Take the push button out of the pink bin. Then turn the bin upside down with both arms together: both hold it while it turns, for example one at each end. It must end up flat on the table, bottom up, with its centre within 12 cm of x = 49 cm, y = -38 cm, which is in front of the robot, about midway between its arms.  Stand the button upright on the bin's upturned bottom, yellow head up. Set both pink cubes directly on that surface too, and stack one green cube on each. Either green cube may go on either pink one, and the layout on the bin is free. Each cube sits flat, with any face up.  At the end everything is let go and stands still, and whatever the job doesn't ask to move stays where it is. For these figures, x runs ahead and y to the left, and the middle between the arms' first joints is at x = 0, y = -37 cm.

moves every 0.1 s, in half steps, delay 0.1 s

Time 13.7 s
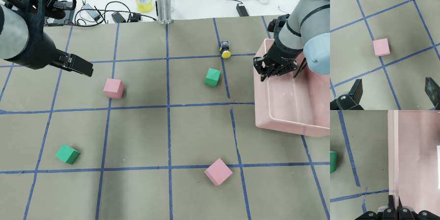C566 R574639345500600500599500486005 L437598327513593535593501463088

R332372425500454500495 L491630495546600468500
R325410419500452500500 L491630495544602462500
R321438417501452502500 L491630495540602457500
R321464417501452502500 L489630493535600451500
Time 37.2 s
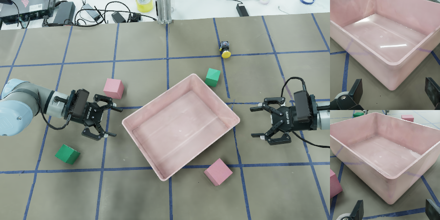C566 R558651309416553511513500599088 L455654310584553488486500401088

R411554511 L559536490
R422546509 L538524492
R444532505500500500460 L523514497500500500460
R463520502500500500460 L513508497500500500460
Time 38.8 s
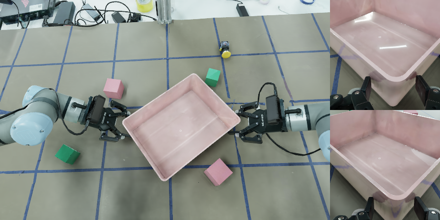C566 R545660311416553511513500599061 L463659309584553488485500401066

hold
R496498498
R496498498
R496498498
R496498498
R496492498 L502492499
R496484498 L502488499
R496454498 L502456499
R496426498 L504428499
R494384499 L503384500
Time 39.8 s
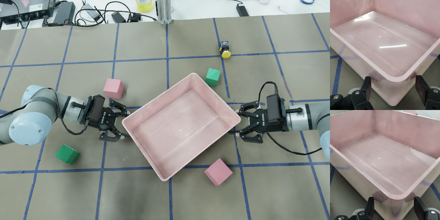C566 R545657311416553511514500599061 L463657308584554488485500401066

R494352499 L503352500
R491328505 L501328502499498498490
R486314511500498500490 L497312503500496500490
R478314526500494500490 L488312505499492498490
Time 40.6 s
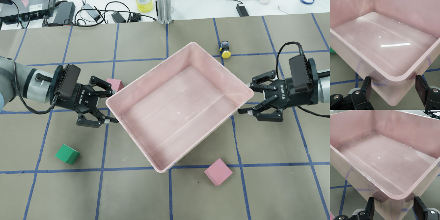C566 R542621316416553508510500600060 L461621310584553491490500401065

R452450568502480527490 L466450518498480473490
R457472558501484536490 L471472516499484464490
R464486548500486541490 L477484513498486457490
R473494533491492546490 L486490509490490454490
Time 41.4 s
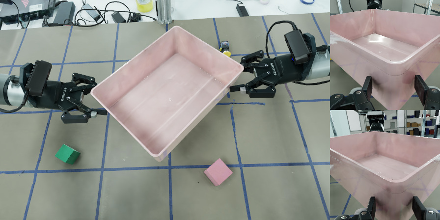C566 R535613327404526497499507600056 L455612312597526499500493400063

R495518494396514544490 L500470513398484455490
R495520488380516534490 L501470517383482464490
R496522485370514524490 L501470520371484472490
R496522480365512515490 L501474523365488481490
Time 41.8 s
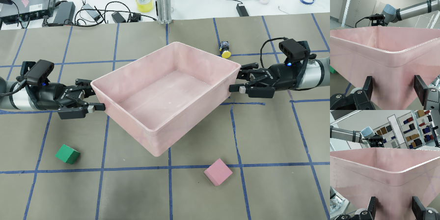C566 R535615326400507496500545589055 L455609313600507498502455411062

R497520477361508508490 L500476526362492489490
R497518471360504503490 L500480528360494493490
R499514470358502500490 L501484530360498496490
R499510467358500500490 L501490530358498498490
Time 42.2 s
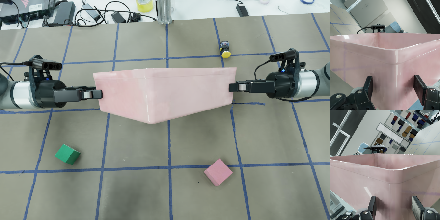C566 R535618324400501499500586551055 L455606316600501501501414449061

R499506467358500498490 L501494533358500498490
R498500466358500498490 L501500533358500498490
R498496466358500498490 L501504533358500498490
R499490467359500499490 L501508530358500498490
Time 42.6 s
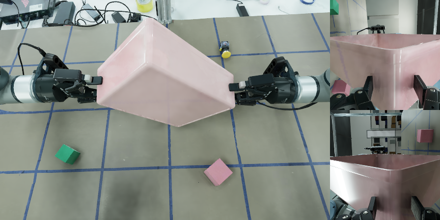C566 R535619320400500499500600493054 L455605320600500501500400506061

R500486469359500499490 L501512530359500499490
R500480472359500499490 L502518527359500499490
R500476474359500499490 L502522524359500499490
R499474477361500498490 L501526520362500499490
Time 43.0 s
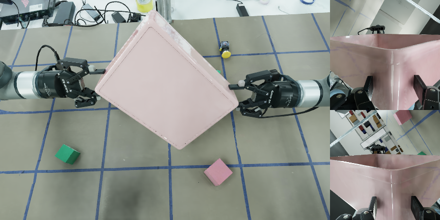C566 R535618316400500499501579439053 L455607324600500501499421561061

R499472480363500497490 L501528517362500499490
R499480486376502491490 L502534512376498504490
R498490488388504486490 L502540509388496509490
R499520493414504477490 L501560504413494520490
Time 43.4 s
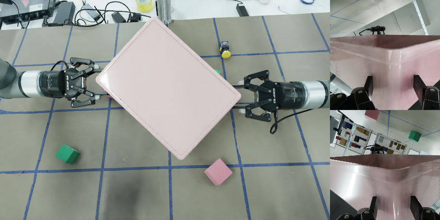C566 R535615314400501499502534406051 L454610326600501501499466594060

R502548496436504470490 L501580502433496529490
R503580497460504463490 L500598500458496537490
R504602499476504458460 L499614498475498542490
R503618500489502455460 L499622498487498544460
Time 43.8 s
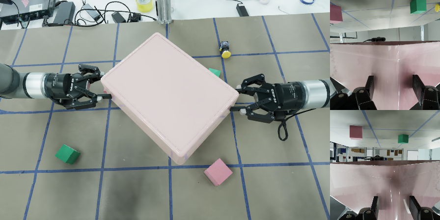C566 R536620313401512498502504400047 L454619326599512501499496600057

R503626500494502455460 L497628497494498546460
R503630500499502454460 L497630497497498547460
R502632499500502453460 L497632497498500545460
R500628500500500456460 L499628498498500545490
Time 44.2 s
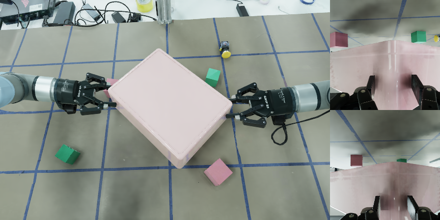C566 R536635313405531498502500400043 L453635326595531501499500600055

R500624500500500456490 L499626498499500543490
R500500500500500500460 L500500500500500500490
R500500500500500500460 L500500500500500500460
R500468500499500508462 L502480499500500497460
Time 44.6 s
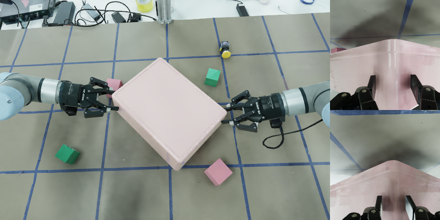C566 R537648313411545498502500400038 L453641326592539501499499600053

R501468502501500507463 L500478500499500496460
R500466503501500504463 L500472500
R500476503 L500478500
R498482501 L500484500
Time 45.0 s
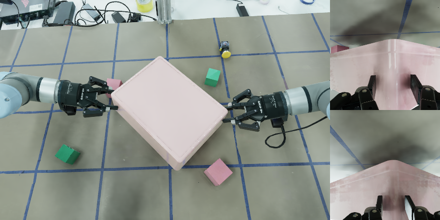C566 R537644313409542498502500400036 L453639326593537501499500600052

R498488501501500502465 L503488500
R498492501501502502466 L503492500
R498494501500502500466 L503494500
R498496501 L503496500
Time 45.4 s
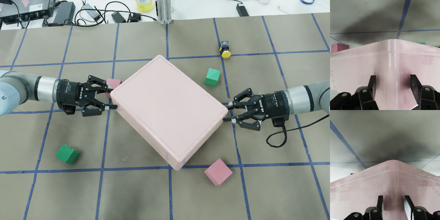C566 R537643313409542498502500400034 L452638326593537501499500600052

R497496500
R497498500
hold
hold
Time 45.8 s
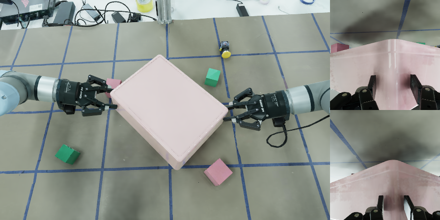C566 R537643313409542498502500400033 L452638327593537501499500600052

hold
L502500499
R498500501
R498506501 L502510499501500502490
R498510501 L502518499
R498520501 L502534499501500504490
R497528500 L502546499
R497536500 L502556499499500506490
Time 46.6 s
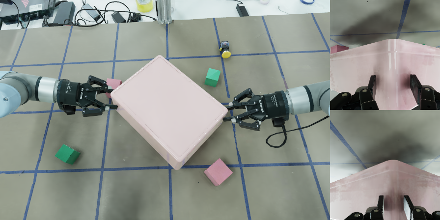C566 R537644313409542499501500400032 L452639327593538501499499600052

R497540500 L503564497498500507490
R497542500 L502566496499500508490
R497542500 L502566496499500508490
R497538500 L502560496498500507490
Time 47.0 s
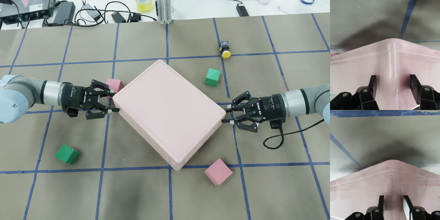C566 R537648313409542499501500400031 L452647327591541502499499600051

R497532500 L503552497
R497524500 L505538496
R497516500 L505526496
R497510500 L505516496
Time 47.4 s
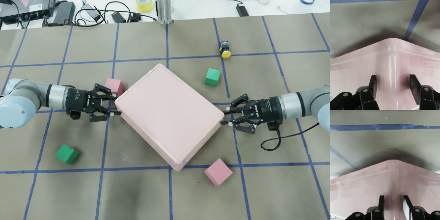C566 R537652313409542499501500400031 L452653327590543502499499600050

R497504500 L505510496
L505506496
L505504496
L505502496
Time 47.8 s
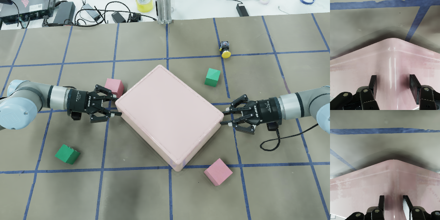C566 R538653313409542499501500400031 L452654327590543502499499600050

L506502498
L506502498
L506502498
L505500496
L505500496
L505500496
L505500496
L505500496
R496504498501500502540 L505504496500502500538
R496508498501500502540 L505508496500502500538
R496508498501500502540 L505508496500500500538
R497506500500500500540 L504508499500500500538
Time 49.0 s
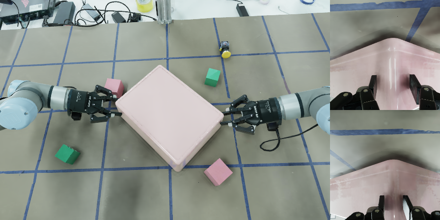C566 R537654313409542499501500400035 L452655327590543501499499600051

R499504498500498500540 L502504499500500500534
R500500500500498500533 L500500500500500500518
R512482498500500500519 L487482500
R526464500499500498517 L474466500500500503500
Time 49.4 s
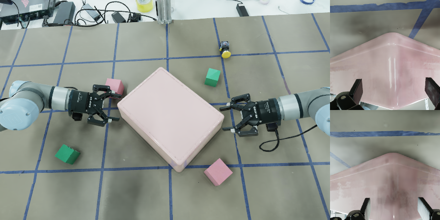C566 R537654313409542499502500400075 L452655326590543501499499600088

R541436487500510487509 L451436509500502513500
R555414476499518477500 L433412519502504524500
R541416449496538454500 L434414536501508546500
R525426423492552437500 L440424550502510566500
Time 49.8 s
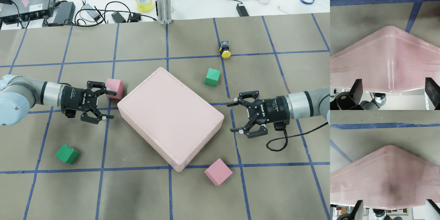C566 R542648312411546501498500400088 L448649327588547500500499600088

R498452400485568419500 L457448564503512583500
R480472387479578408500 L471468575505514594500
R465488379470584403500 L483482584509514602500
R457494372463588401500 L490488589510514606500
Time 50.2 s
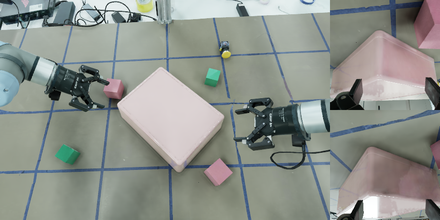C566 R542641301431571515476497403088 L442643334569572496506500600088

R452508366453592402500 L491500590512514606500
R450518360446596402500 L494512590514512605500
R452546369445590411500 L495544582514512592500
R455572379448584418500 L497570572513510582500
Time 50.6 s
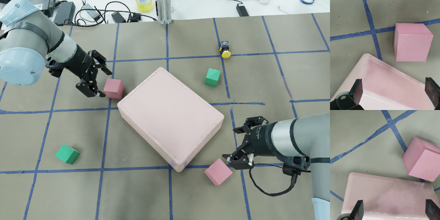C566 R537643287464592515448494415088 L441644344531595495513501599088

R464582403459566435500 L498578554510508559500
R473584429471548452500 L499578537507504541500
R483564457483530470500 L501558523505502525500
R491542476492516484500 L500538513503502513500
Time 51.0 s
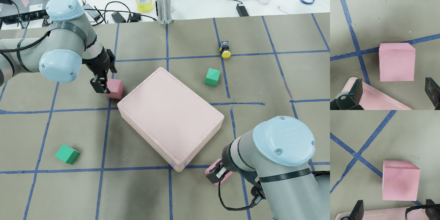C566 R533652275494600503425497434088 L440652351504600499516500599088

R494522489495508491500 L501522507502500506500
R496510495 L500510503
R497504497 L501506502
hold
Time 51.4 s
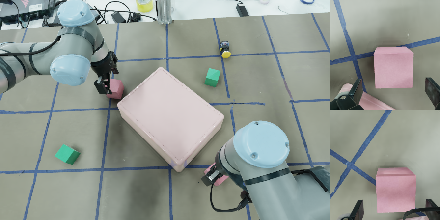C566 R532656273499600500422500438088 L440655352500600500517500599088

hold
hold
hold
hold
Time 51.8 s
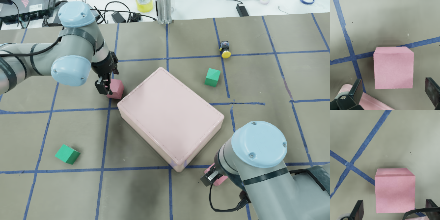C566 R532656273500600500421500438088 L440656352500600500516500599088

hold
R502506493501496502500 L490506503
R506512485501492502500 L481512505
R506536485501492502500 L479534507
R505556488500492500500 L481556505
R504560492 L488560505
R503560495 L493560504
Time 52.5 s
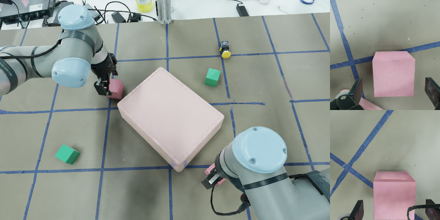C566 R532659272499600500423500436088 L438659352500600500516500599088

R502544496500498500460 L496544501500502500460
R502532496500500500460 L497532500500502500460
R502520499500500500460 L497518500500502500460
R502512499 L498510501
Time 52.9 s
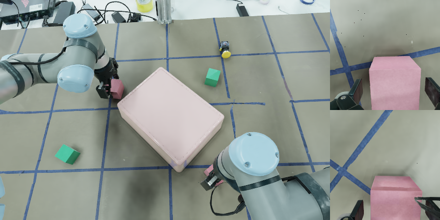C566 R533665271500600500424500435080 L438665353500600500517500599081

R502506499500500500460 L498504501500500500460
R502504499500500500460 L498502501500500500460
R502502499500500500460 L498502501500500500460
R502502499500500500460 L498500501500500500460
